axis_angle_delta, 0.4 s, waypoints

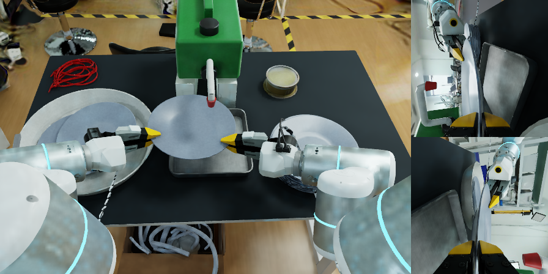R 633 -36 112, 32 92 -24, 13 20 97, 3. L 654 151 115, 42 -85 -31, -13 28 -95, 4. Camera 57 38 845, 63 -2 -78, -2 -100 1

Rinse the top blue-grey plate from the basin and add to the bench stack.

right position: 0.2 -2.2 -0.1; rotation: -0.25 0.31 -0.92 0.4; gripper: 0.0
left position: -0.3 -2.1 -0.2; rotation: 0.02 1.00 -0.08 0.4; gripper: 0.0
